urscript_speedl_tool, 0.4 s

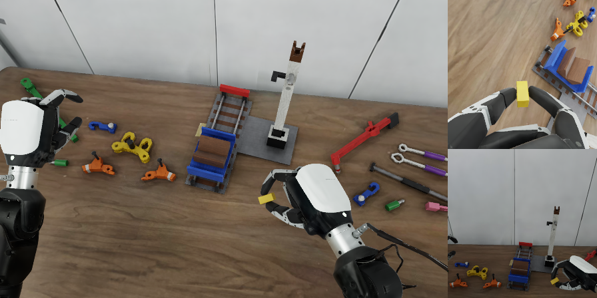R 78 631 227, -57 81 16, -27 -36 89, 12, tips -7 139 176, -4 172 170, -12 129 110, -34 125 105, -51 127 109. L -300 584 399, 53 58 62, 16 -79 60, 29, tips 53 131 170, 49 182 163, 41 132 105, 62 128 97, 78 128 96. Camera 759, -1 88 47, 100 1 0

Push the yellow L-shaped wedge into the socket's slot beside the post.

speedl(in_tool([-0.080, 0.080, -0.030, -0.14, 0.31, 0.58]), a=5) # right
rq_move(255) # right
set_thumb([0.000, 0.000, 0.000]) # right
set_index([0.000, 0.000, 0.000]) # right
set_middle([0.000, 0.000, 0.000]) # right
set_ring([0.000, 0.000, 0.000]) # right
set_little([0.000, 0.000, 0.000]) # right
speedl(in_tool([0.000, 0.000, 0.000, 0.00, 0.00, 0.00]), a=5) # left
rq_move(166) # left
set_thumb([0.000, 0.000, 0.000]) # left
set_index([0.000, 0.000, 0.000]) # left
set_middle([0.000, 0.000, 0.000]) # left
set_ring([0.000, 0.000, 0.000]) # left
set_little([0.000, 0.000, 0.000]) # left
